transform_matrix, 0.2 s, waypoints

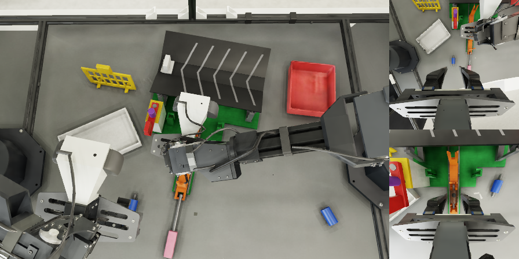R 43 11 34, 34 -7 -94, -20 -98 -1, 42. L -97 149 218, 35 -7 -94, -22 -98 0, 43. Camera -146 -1 780, 30 0 -95, -1 -100 0
right matrix: 0.919 -0.205 0.337 0.043 -0.194 -0.979 -0.065 0.011 0.343 -0.006 -0.939 0.034; gripper: 0.042
left matrix: 0.913 -0.215 0.346 -0.097 -0.203 -0.977 -0.072 0.149 0.353 -0.005 -0.935 0.218; gripper: 0.043

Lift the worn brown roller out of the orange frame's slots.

right matrix: 0.918 -0.207 0.337 0.043 -0.197 -0.978 -0.065 0.011 0.343 -0.006 -0.939 0.034; gripper: 0.000
left matrix: 0.913 -0.216 0.346 -0.096 -0.203 -0.976 -0.074 0.149 0.354 -0.003 -0.935 0.218; gripper: 0.044
